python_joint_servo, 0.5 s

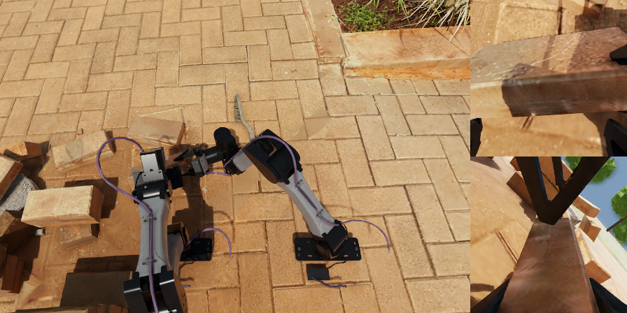R joints 44 145 78 61 -66 -52, 272 247 73, -34 94 -4, 64 26 72, 51. L joints 12 44 28 -39 -9 3, 212 303 119, 53 27 -80, 26 -95 -15, 88. Camera -170 34 966, 47 2 -88, 0 -100 -2
right.servo_j([0.769, 2.535, 1.354, 1.071, -1.148, -0.903])
right.gripper.move(0.051)
left.servo_j([0.210, 0.767, 0.493, -0.672, -0.157, 0.047])
left.gripper.move(0.088)

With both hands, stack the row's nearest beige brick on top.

right.servo_j([0.754, 2.520, 1.411, 0.951, -1.159, -0.813])
right.gripper.move(0.011)
left.servo_j([0.207, 0.768, 0.490, -0.632, -0.277, -1.053])
left.gripper.move(0.090)
